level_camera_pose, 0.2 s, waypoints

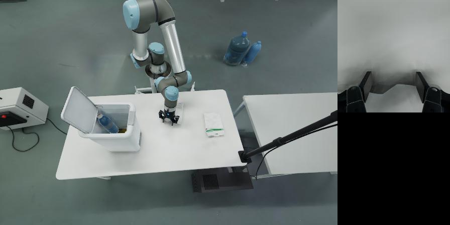R 0 947 431, -7 98 -19, -94 -1 34, 65. Camera 959, 0 88 48, 100 -1 0
R500737358493598481406499534065

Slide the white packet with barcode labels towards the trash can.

R503737362493598481405500531066
